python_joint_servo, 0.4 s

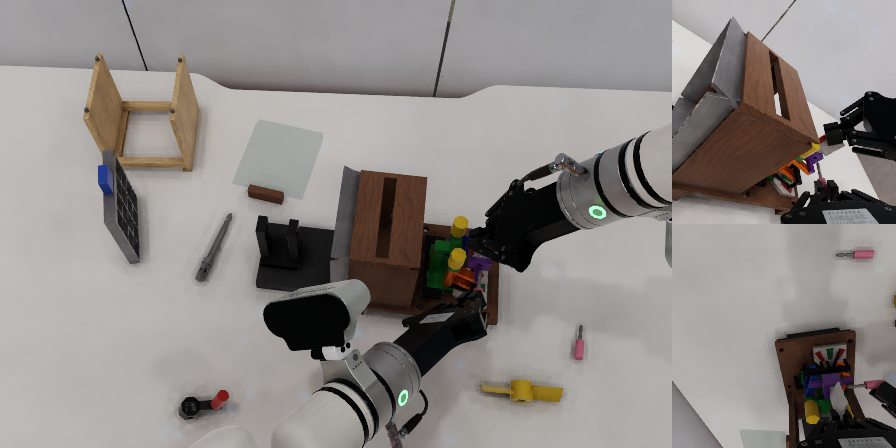R joints 57 82 -136 -64 -79 -53 -51, 414 -82 126, 11 50 -86, -98 19 -2, 6. L joints -4 -126 136 82 14 -14 -75, 359 -77 97, 66 -60 -46, -14 -70 70, 7. Camera 94 51 776, 46 2 -89, 4 -100 0
right.servo_j([0.994, 1.429, -2.369, -1.110, -1.386, -0.924, -0.891])
right.gripper.move(0.006)
left.servo_j([-0.066, -2.198, 2.373, 1.426, 0.253, -0.248, -1.317])
left.gripper.move(0.007)

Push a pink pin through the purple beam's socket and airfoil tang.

right.gripper.move(0.000)
left.servo_j([-0.064, -2.221, 2.371, 1.454, 0.250, -0.317, -1.320])
left.gripper.move(0.000)
